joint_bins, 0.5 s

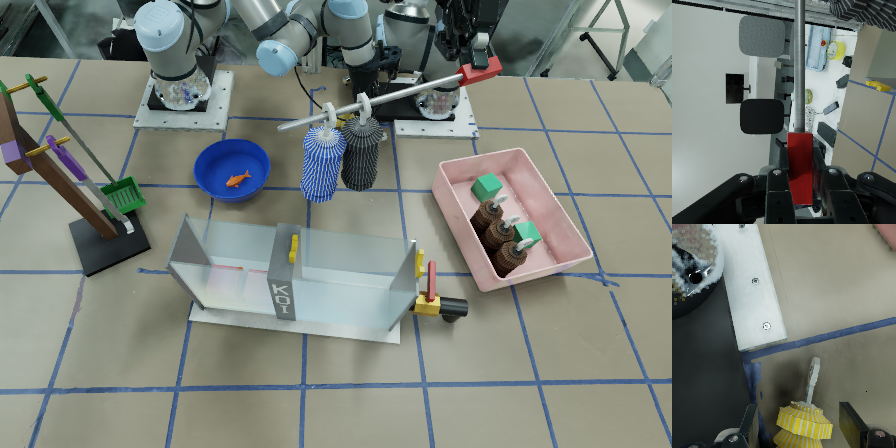R joints 152 -75 127 -161 -86 -15, 113 172 82, 8 34 -94, 98 -21 1, 65. L joints -103 -66 -127 -7 108 -281, 459 214 494, 94 10 -34, -33 -11 -94, 20. Camera 874 6 796, -50 7 -87, 2 100 7

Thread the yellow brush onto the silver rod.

128 127 130 127 126 134 192 128 128 128 128 128 128 1
